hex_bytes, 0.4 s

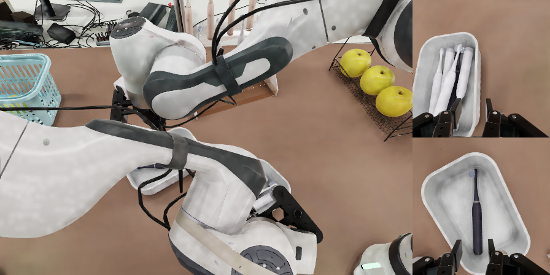R -121 619 445, 6 100 0, -13 0 99, 38. L 133 638 209, 20 87 46, 60 26 -76, 39. Camera 769, 0 80 59, 100 0 0

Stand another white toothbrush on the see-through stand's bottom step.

53776981C9888E46EB9F27287C89B77F57FE8198FC
